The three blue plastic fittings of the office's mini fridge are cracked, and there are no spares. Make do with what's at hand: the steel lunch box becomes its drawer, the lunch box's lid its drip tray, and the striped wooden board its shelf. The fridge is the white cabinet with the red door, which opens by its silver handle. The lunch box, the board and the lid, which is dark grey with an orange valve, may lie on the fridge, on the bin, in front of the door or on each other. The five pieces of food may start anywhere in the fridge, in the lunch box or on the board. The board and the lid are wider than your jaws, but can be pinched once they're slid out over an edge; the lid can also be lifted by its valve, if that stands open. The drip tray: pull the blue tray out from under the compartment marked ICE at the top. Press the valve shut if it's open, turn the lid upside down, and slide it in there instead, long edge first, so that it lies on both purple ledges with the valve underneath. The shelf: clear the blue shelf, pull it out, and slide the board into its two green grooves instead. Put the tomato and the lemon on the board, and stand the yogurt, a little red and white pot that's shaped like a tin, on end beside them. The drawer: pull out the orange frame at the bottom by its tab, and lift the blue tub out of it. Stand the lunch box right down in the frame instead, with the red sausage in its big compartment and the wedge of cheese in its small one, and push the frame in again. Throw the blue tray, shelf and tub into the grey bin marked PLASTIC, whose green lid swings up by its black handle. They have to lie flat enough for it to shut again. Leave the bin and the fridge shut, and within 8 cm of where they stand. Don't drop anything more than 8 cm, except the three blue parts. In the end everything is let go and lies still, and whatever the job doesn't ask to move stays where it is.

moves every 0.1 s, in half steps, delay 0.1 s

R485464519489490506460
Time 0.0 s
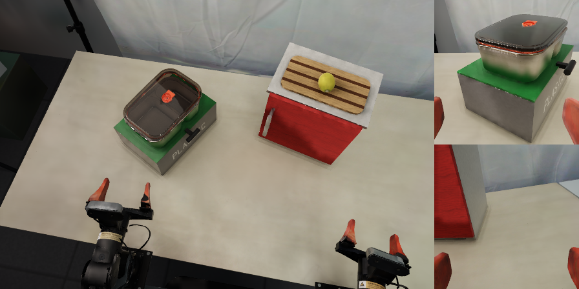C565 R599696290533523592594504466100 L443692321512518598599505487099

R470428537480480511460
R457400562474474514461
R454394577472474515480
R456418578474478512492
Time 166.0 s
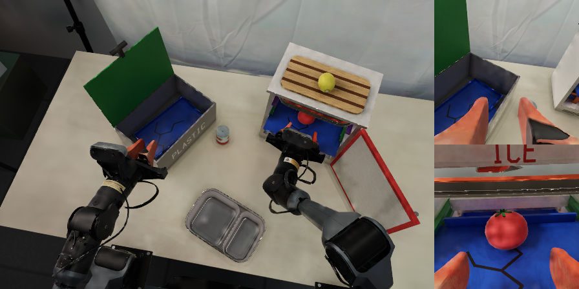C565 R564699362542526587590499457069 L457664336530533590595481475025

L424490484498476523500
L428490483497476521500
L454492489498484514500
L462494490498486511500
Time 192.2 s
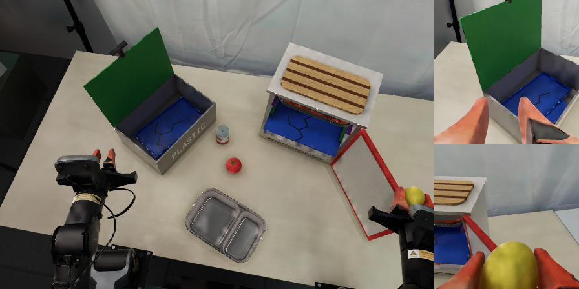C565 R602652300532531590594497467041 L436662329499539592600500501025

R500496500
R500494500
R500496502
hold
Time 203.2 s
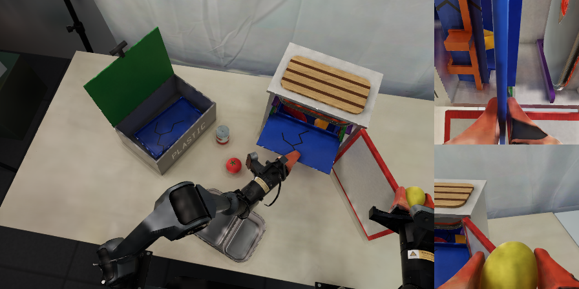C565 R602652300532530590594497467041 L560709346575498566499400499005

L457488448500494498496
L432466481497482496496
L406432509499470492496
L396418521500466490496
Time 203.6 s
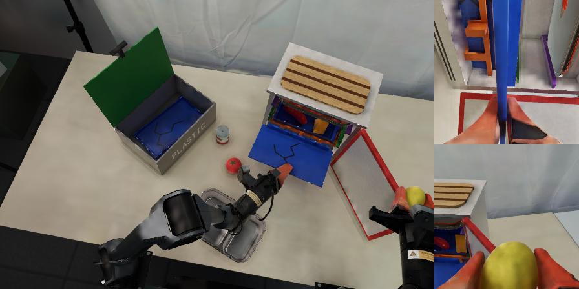C565 R602652300532530590594497467042 L550708340571503570501400504005

L400424521500468490496
L407438515501472492496
L435456509501482494496
L435462509501482496496
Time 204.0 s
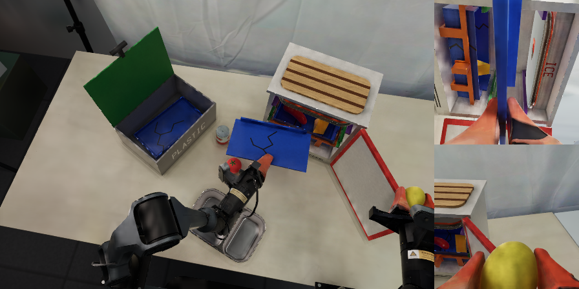C565 R602652300532530590594497467042 L536699342560503580496400506005

L424462508501480496496
L410462509499476496496
L428468508499480496496
L428472506499480496496
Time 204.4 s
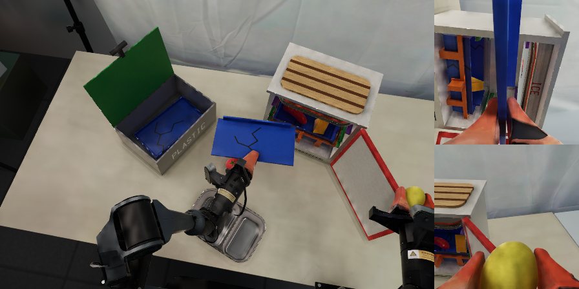C565 R602652300532530590594497467042 L525695343551504586494400507005

L421474503499480496496
L409476501497476496496
L429480502500482498496
L427482500498482498496
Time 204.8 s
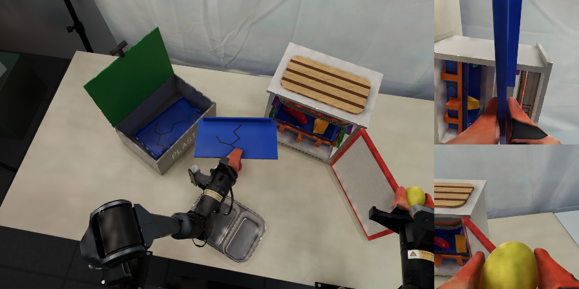C565 R602652300532530590594497467042 L513693343543505590492401510005

L421484499498480498496
L406486497496478499496
L427492498498482498496
L426496496498482498496
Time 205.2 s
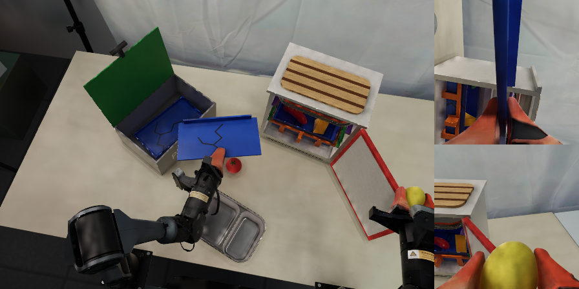C565 R602652300532530590594497467042 L502691343534508594490401512005

L420498493496482499496
L405496491496478499496
L426496494498482500496
L426504504494478501496
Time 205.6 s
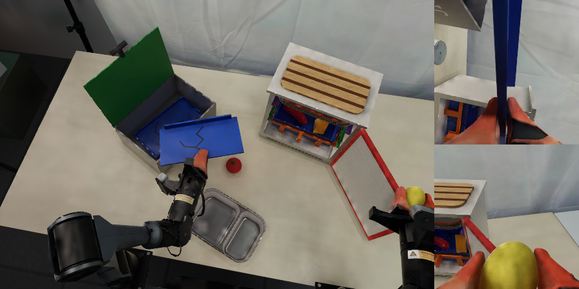C565 R602652300532530590594497467042 L490691341525511596487402514005

L420508509492474501496
L417508512492472501496
L429512534488466502496
L442514556486462502496
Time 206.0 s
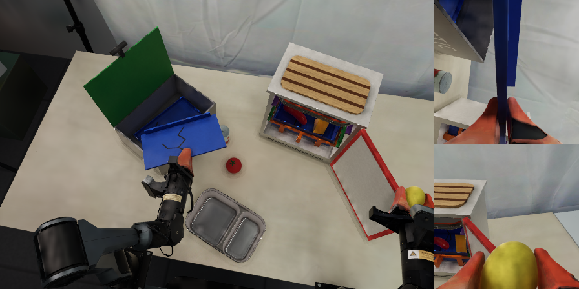C565 R602652300532530590594497467042 L478693344511516598485403518005

L463508549488472502496
L481508558490476502496
L489510569490478504496
L493512582490476504496
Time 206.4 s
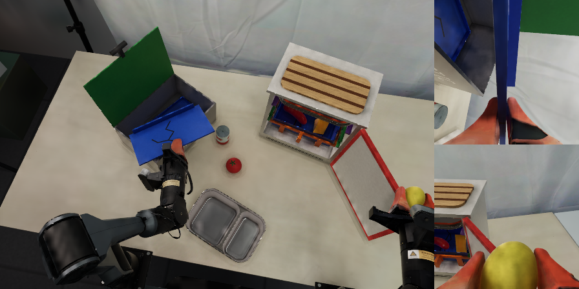C565 R602652300532530590594497467042 L474694354495523597481404522005

L494508560494484503496
L490510560494484501496
L483512568494484501496
L480514578494482501496
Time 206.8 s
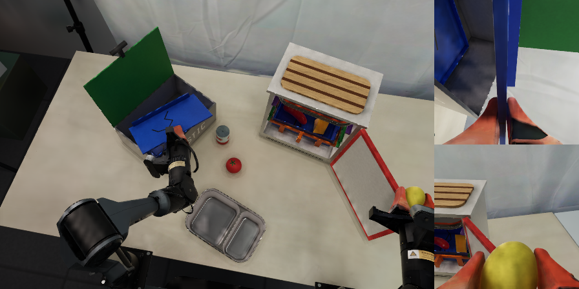C565 R602652300532530590594497467042 L472697365486527595479405524005

L485510559496486503496
L485514547491490497496
L484520539487492494496
L482522537485492492496
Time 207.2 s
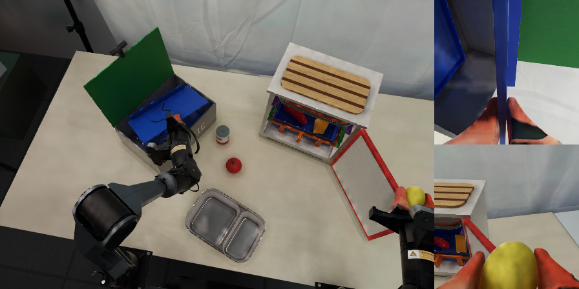C565 R602652300532530590594497467042 L470699374480532593475407527005

L485520531487494494496
L489514522491496495496
L492514515491498493496
L496514511489500492496
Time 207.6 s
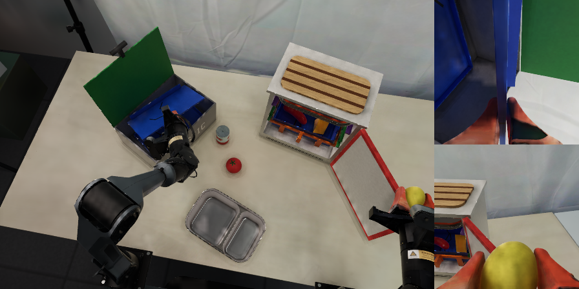C565 R602652300532530590594497467042 L468703378479539590471410532005

L495514509488500490496
L497514507488500490496
L497514507488500490496
L497510507489500492496
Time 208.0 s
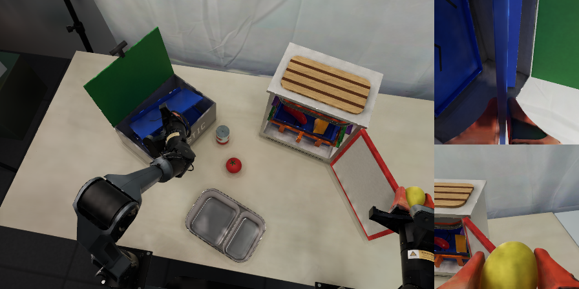C565 R602652300532530590594497467042 L467706379481547586465414539005

L499504506493500495496
L501500504
hold
L500496502
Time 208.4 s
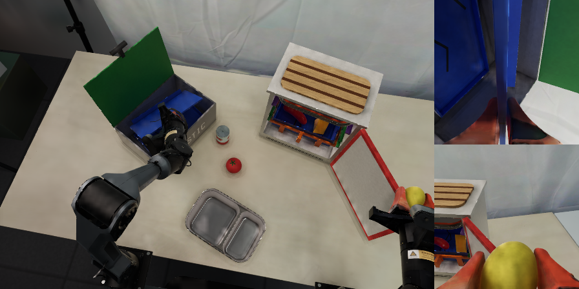C565 R602652300532530590594497467042 L467707380482550585463417541005

L500496502
L500496502
hold
hold
hold
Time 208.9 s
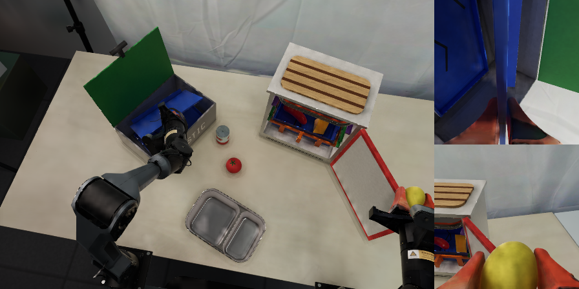C565 R602652300532530590594497467042 L467707380482550585464416541005

hold
L500500500500500498526
L500500500500500500526
L500500500500500500518
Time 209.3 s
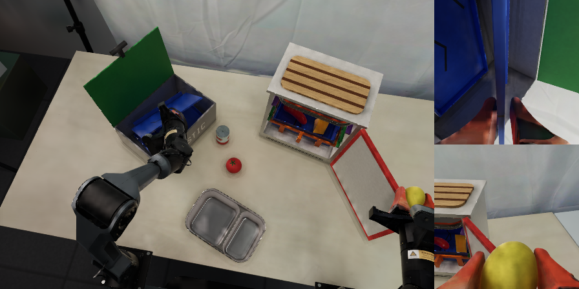C565 R602652300532530590594497467042 L467706380482549585463416541027

hold
hold
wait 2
L508480462
L518458426
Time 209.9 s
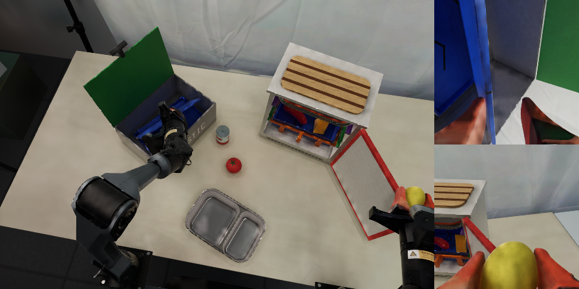C565 R602652300532530590594497467042 L467705379482549585464416541029

L540452424502506502500
L557462440503510504500
L562472459503512506500
L570478470505514505500
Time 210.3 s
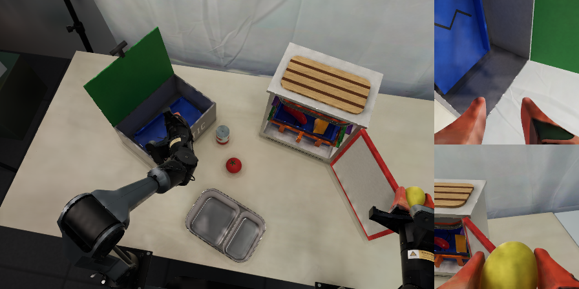C565 R602652300532530590594497467042 L475697369486547587466415540029

L578476481507514505500
L583476486509516505500
L587480486509516507500
L587484484507516507500
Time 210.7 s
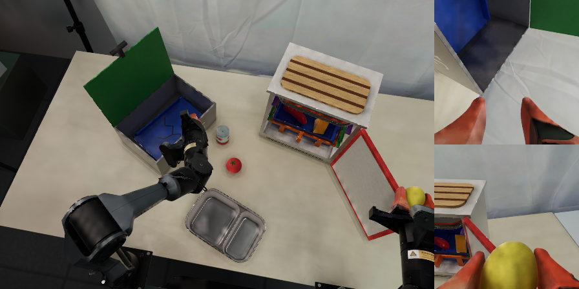C565 R602652300532530590594497467042 L488692366493542590471412539029

L587484484507516507500
L587484486509518507500
L587486486511518506500
L587486488511518508500
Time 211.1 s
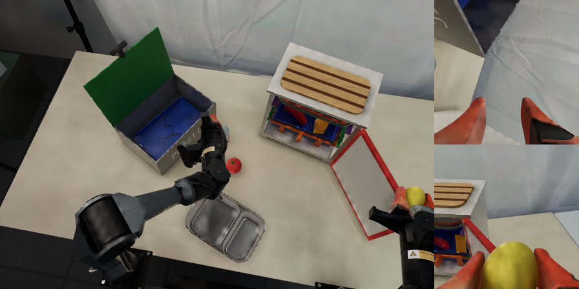C565 R602652300532530590594497467042 L502689364501538593476410537029

L588482492513518508500
L590480495515518508500
L591480497515520508500
L591482499518520509500
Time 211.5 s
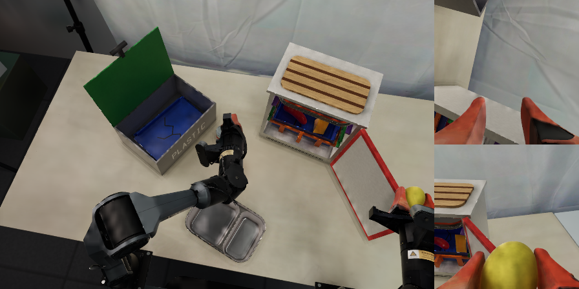C565 R602652300532530590594497467042 L516685363509531595482407532029

L593482501518522509500
L594484503518520509500
L593484501518520509500
L597486496520522509500
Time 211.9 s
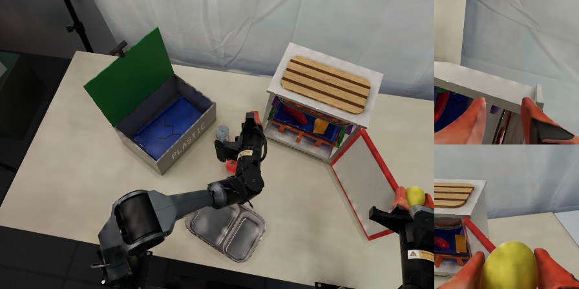C565 R602652300532530590594497467042 L531682364518523596488404525029

L594488495520522509500
L596490492520522509500
L597490488519522507500
L593492485517522507500
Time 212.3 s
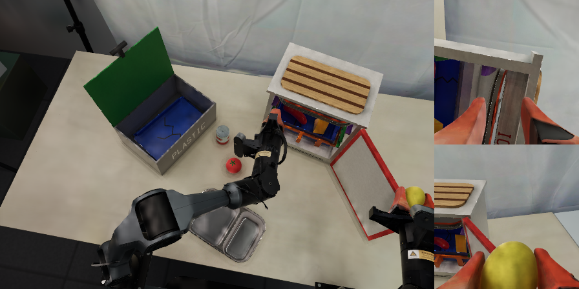C565 R602652300532530590594497467042 L545680364527513595493402516029

L571496486513518506500
L561500486511516506500
L554500485511514506500
L552502485511512506500
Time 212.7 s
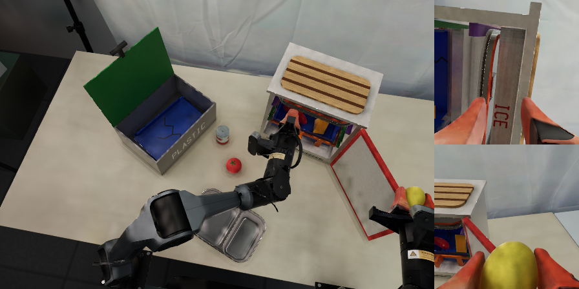C565 R602652300532530590594497467042 L554678363533507594495401509029

L548502484509512505500
L540502485509510505500
L535502488507510505500
L533504489507508505500
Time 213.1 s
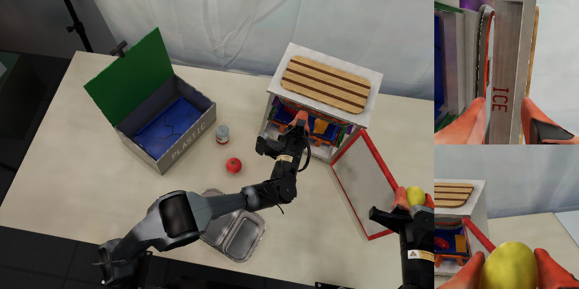C565 R602652300532530590594497467042 L559678362537504593497400505029

L531504489505508503500
L530504487505508503500
L530504487505508503500
L525504490505508503500
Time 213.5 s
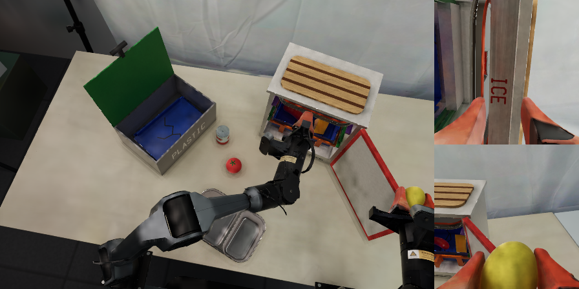C565 R602652300532530590594497467042 L562677361539502592497400503029

L519506491503506504500
L515506491503506504500
L513506492
L513506492
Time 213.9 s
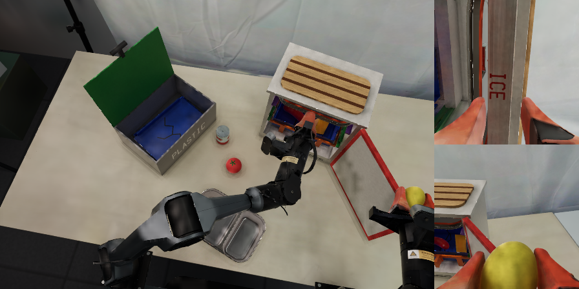C565 R602652300532530590594497467042 L563677361540501592498400502029

L513508492
L511508494
L507506495
L504502497
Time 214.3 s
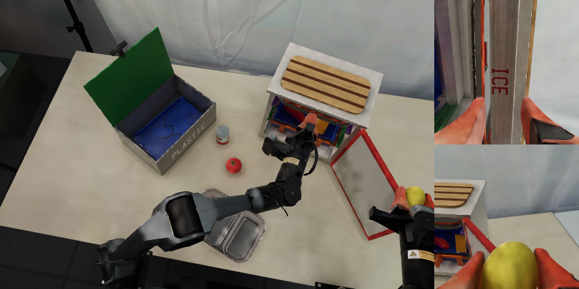C565 R602652300532530590594497467042 L564678360541501591499400502029

hold
hold
hold
L498498500500500498540
L500500500500500498540
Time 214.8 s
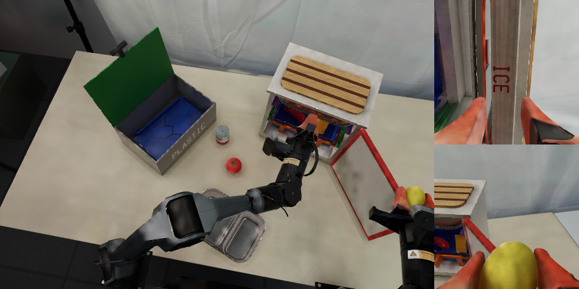C565 R602652300532530590594497467042 L564678360542501591499400502043

L498500500500500500540
L498500500500498500531
L498500500500498500519
L498500500500500500507
